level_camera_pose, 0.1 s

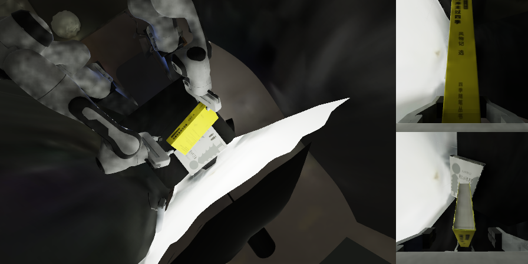R -147 921 10, 73 62 27, -63 48 61, 78. L 32 946 199, 13 86 -49, -67 44 60, 41. Camera 1209, 0 100 7, 100 0 0
R463730253573562527437548561078 L508737300513586451433544560041

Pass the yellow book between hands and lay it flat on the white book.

R467734252574562528436550559078 L509737296516584447436549559000
